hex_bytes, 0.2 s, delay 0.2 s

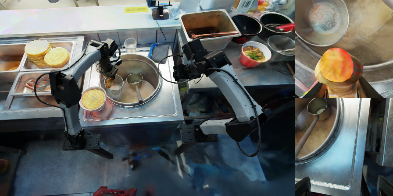R 163 607 442, -20 88 43, 97 12 20, 75. L -225 744 526, -1 100 3, 88 2 -48, 34. Camera 968, -1 89 46, 100 1 0

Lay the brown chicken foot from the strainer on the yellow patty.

7C06B486783C8017D65D56C776B7E38037B5725B87
